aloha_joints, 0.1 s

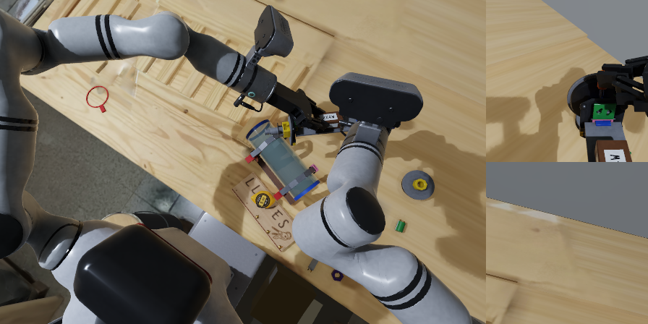R joints 72 63 -120 -108 -132 -86 239, 517 -163 299, 81 0 -59, 16 -96 22, 10. L joints -88 -64 157 72 26 33 -159, 448 -83 266, 24 -78 -58, -74 -54 41, 30. Camera 228 -95 763, 11 19 -97, 54 -84 -10
[-1.528, -1.118, 2.735, 1.255, 0.454, 0.579, -2.768, 0.46, 1.256, 1.106, -2.102, -1.882, -2.298, -1.504, 4.164, 0.16]

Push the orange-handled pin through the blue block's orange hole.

[-1.528, -1.118, 2.735, 1.255, 0.454, 0.579, -2.768, 0.00, 1.267, 1.113, -2.111, -1.881, -2.302, -1.521, 4.173, 0.00]
